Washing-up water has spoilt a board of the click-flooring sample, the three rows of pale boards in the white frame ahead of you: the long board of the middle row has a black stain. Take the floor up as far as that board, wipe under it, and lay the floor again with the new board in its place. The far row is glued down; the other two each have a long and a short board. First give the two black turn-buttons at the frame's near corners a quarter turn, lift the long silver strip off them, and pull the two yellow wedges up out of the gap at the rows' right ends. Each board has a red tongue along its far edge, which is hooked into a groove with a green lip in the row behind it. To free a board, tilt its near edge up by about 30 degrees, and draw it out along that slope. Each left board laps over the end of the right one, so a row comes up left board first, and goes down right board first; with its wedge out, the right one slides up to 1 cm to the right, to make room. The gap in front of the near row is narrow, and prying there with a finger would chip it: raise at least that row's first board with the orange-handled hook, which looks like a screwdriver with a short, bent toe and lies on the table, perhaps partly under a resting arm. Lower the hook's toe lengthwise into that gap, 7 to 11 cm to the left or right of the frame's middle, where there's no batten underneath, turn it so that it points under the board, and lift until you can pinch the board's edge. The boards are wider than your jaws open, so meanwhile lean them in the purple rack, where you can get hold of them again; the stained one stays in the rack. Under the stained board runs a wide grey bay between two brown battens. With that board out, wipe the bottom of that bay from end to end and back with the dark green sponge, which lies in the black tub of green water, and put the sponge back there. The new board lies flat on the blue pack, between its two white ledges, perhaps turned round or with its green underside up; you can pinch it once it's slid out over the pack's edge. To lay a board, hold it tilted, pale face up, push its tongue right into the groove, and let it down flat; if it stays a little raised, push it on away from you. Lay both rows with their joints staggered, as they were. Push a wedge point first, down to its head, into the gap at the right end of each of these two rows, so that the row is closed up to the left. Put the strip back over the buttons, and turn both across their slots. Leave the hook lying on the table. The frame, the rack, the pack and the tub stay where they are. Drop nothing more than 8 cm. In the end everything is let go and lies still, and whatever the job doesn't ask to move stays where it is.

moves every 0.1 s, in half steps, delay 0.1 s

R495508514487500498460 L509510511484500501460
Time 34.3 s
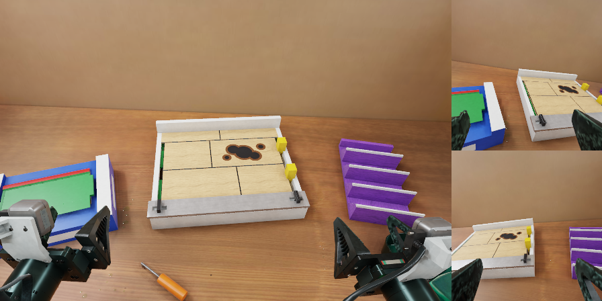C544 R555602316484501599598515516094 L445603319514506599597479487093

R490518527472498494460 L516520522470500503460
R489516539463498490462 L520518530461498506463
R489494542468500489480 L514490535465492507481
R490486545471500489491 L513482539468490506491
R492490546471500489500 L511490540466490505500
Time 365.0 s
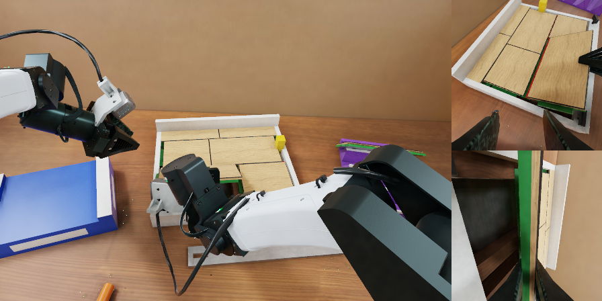C544 R489628358489550586496413550012 L454612370567564536547500412041

R502490501
R500490500
R500490500
R500492500
R500492500
R500492500
R500492500
R500492500
R500494500
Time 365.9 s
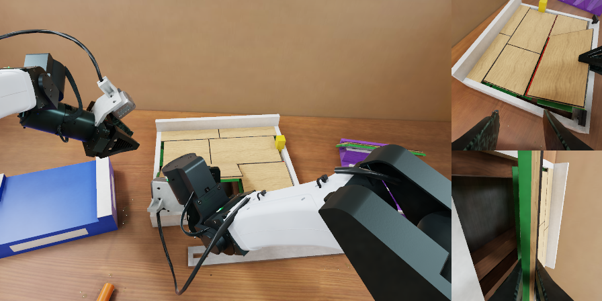C544 R489627358490549586496413549012 L454612370567564536547500412041

hold
hold
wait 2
R500510500
R501516498497500498490
R502526497495500496490
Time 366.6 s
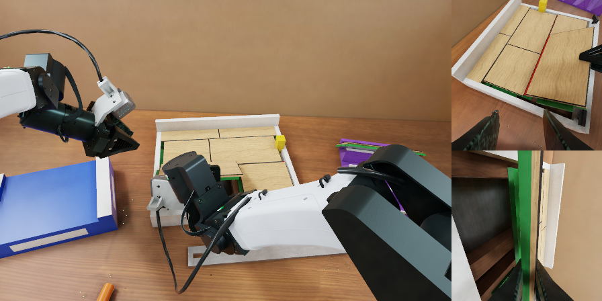C544 R489626358489548587497412548012 L454612370567564536547500412041

R504536495492500494490
R504542495492500494490
R504548495491500491490
R504548495491500491490
R504548495491500491490
R504548495491500491490
R504548495491500491490
R504540495492500494490
R502520497
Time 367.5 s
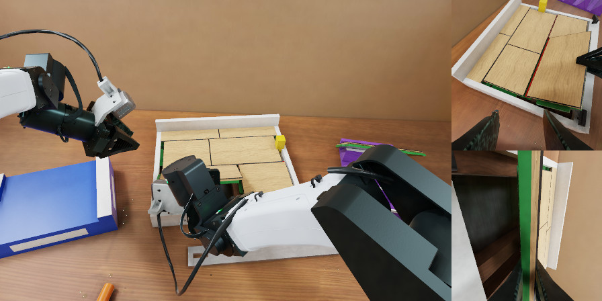C544 R489629358490550586495413550012 L454612370567564536547500412041

R501512496
R501508496
R500502497
R500502500500500500490
R500502503
R500504507
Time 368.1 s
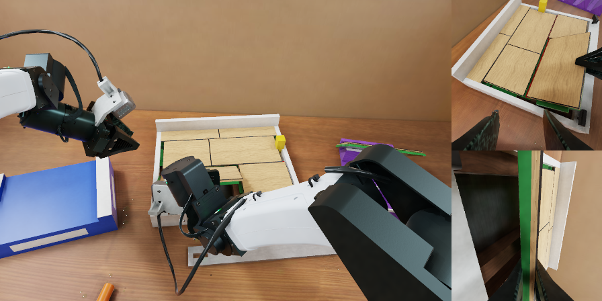C544 R489630358491551586495414550012 L454612370567564536547500412041

R500506510503500500490
R500504510
R500502507
hold
hold
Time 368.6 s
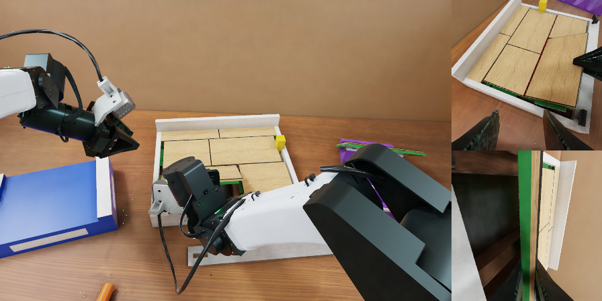C544 R489631359491550586495413550012 L454612370567564536547500412041

hold
hold
hold
hold
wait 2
R499508494513498502490
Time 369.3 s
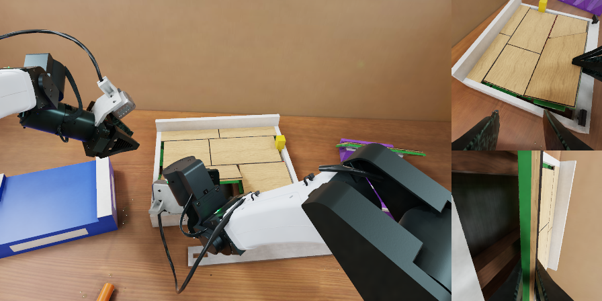C544 R489631359491550586495413549012 L454612370567564536547500412041

R498516489525498503490
R501518488523498502529
R502512494516500502529
R505506496501500498520
R512512494489500495500
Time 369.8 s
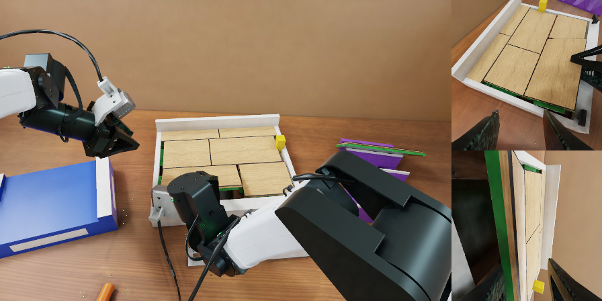C544 R488631360489536592498407536039 L454612370567564536547500412041

R511510485484500495500
R501494481486500502500
R494482474488500506500
R496478465489498509500
R494470464491498509500
